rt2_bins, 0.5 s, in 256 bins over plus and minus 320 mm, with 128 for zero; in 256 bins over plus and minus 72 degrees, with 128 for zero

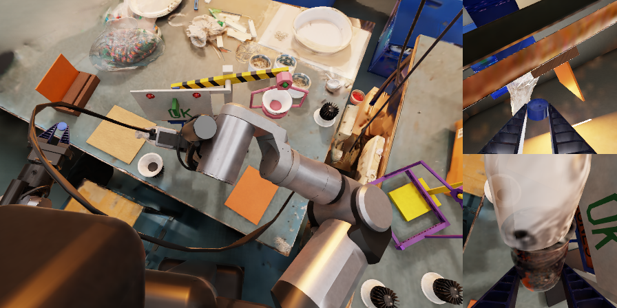R 375 -32 182, 29 46 -84, 95 -6 30, 49. L 440 463 53, 99 4 -13, 2 90 44, 29. Camera 146 -165 762, 35 4 -94, 11 -99 0

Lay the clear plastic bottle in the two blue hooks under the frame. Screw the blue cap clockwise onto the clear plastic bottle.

0 128 128 128 128 128 128 162 128 128 130 225 137 122 212
